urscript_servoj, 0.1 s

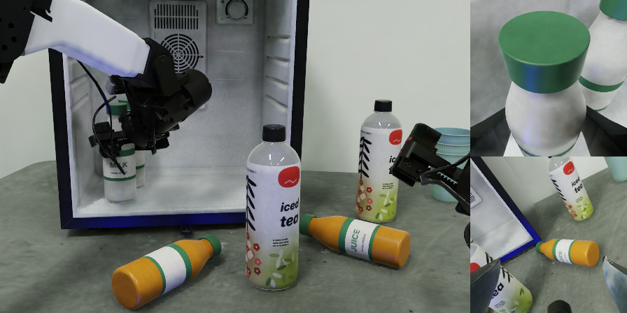R joints 5 7 12 -16 -10 29, 231 -248 177, 94 27 -22, 12 -85 -51, 88. L joints -26 119 96 -45 -59 -66, 480 236 140, 52 69 -50, 79 -61 -1, 56. Camera -339 -108 346, 96 15 -25, 16 -99 0
servoj([0.0948, 0.1159, 0.2060, -0.2735, -0.1829, 0.5124]) # right
rq_move(0) # right
servoj([-0.4557, 2.0854, 1.6805, -0.7824, -1.0295, -1.1565]) # left
rq_move(93) # left

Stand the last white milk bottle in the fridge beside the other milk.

servoj([-0.4557, 2.0861, 1.6805, -0.7824, -1.0304, -1.1552]) # left
rq_move(122) # left
